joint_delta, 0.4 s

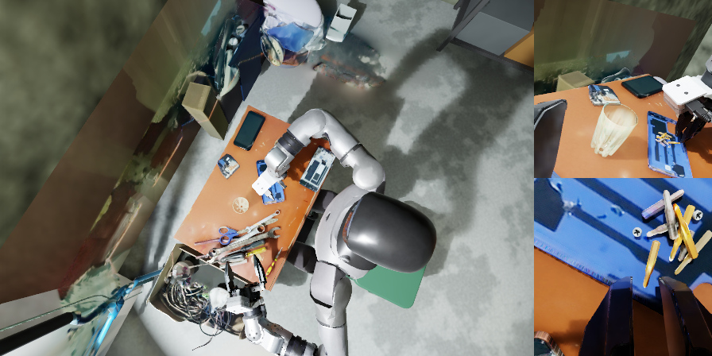R joints -86 -42 88 -4 91 71 -7, 230 -91 29, -1 0 -100, 94 -35 -1, 13. L joints 40 61 26 -20 -79 -1 -54, 201 193 191, 65 -76 -1, -71 -62 34, 77. Camera 173 94 933, 9 -19 -98, -90 -44 0

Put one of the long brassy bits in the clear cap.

R509511507513489494498499 L500500500500500500500501
